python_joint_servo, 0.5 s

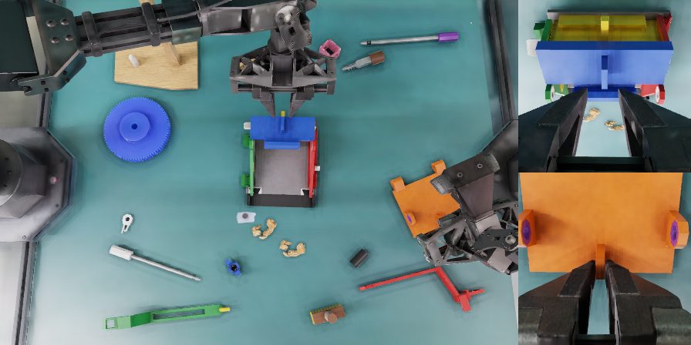R joints 40 -6 59 -21 46 121, -71 -286 20, 29 12 -95, 40 -92 1, 6. L joints 18 34 -16 -15 80 -65, 103 -13 108, -31 0 -95, -3 -100 1, 21. Camera -156 -7 792, 22 4 -97, 0 -100 -5
right.servo_j([0.705, -0.108, 1.034, -0.369, 0.802, 2.120])
right.gripper.move(0.006)
left.servo_j([0.321, 0.586, -0.286, -0.267, 1.397, -1.136])
left.gripper.move(0.021)

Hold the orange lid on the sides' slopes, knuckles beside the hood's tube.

right.servo_j([0.705, -0.227, 0.986, -0.325, 0.952, 2.046])
right.gripper.move(0.000)
left.gripper.move(0.020)
